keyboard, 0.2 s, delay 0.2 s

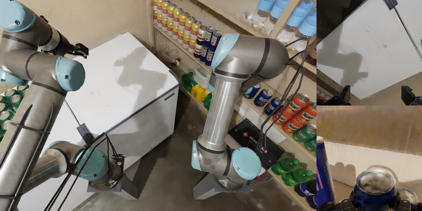R 425 806 886, 44 42 79, 88 0 -48, 61. L -349 507 550, -2 87 50, -100 -1 -1, 87. Camera 977, -2 85 52, 100 2 0

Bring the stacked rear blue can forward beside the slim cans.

R> a5 f11 x41
